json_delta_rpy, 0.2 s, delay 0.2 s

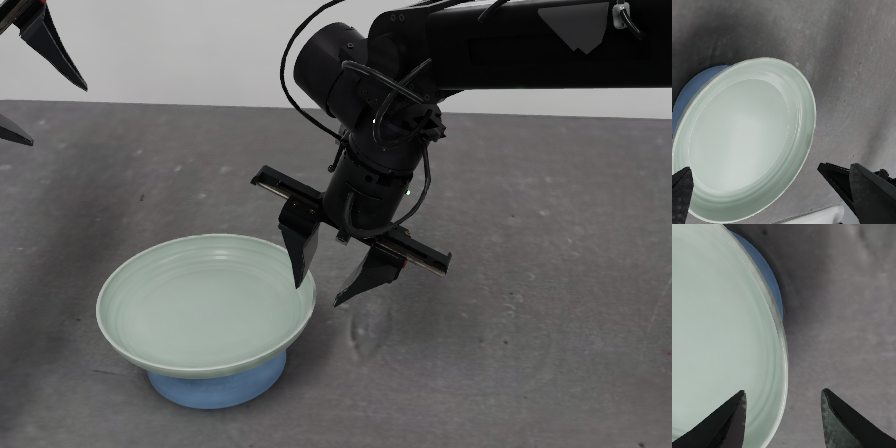R 262 -11 123, 8 33 -94, -24 -91 -35, 32. L 339 231 247, 16 -62 -77, 25 -72 64, 66. Camera -338 -62 592, 83 5 -56, 6 -100 0

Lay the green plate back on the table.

{"right": {"position": {"x": 0.1, "y": 2.2, "z": -5.9}, "grip": 0.31}, "left": {"grip": 0.79}}
